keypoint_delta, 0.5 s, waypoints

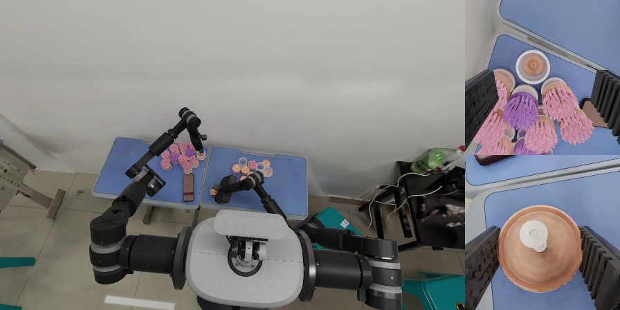R -74 1253 491, -55 82 19, 32 0 95, 50. L -166 1161 727, 15 99 -1, 29 -6 -96, 66. Camera 1301, 1 87 50, 100 -1 0

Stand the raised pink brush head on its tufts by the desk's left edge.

R499522499500498504496499494 L511536512456507507473497502
